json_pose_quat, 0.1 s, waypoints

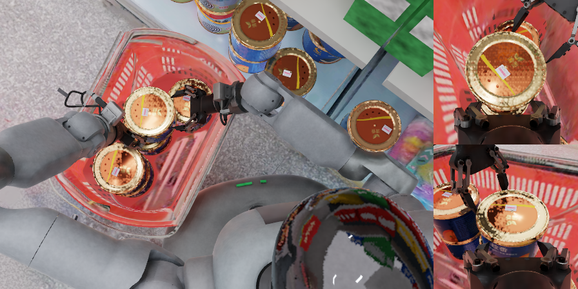R 405 203 53, 7 77 -63, 100 -9 0, 84. L 373 307 57, 21 -24 -95, -76 -65 -1, 83. Camera 101 113 1327, 16 -2 -99, -11 -99 0
{"right": {"position": [0.405, 0.203, 0.053], "rotation": [0.291, -0.668, -0.608, -0.317], "gripper": 0.084}, "left": {"position": [0.373, 0.307, 0.057], "rotation": [0.064, 0.896, -0.414, 0.148], "gripper": 0.083}}

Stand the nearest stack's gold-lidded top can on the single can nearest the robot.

{"right": {"position": [0.393, 0.198, 0.109], "rotation": [0.328, -0.654, -0.572, -0.370], "gripper": 0.078}, "left": {"position": [0.378, 0.277, 0.109], "rotation": [0.095, 0.873, -0.443, 0.181], "gripper": 0.078}}
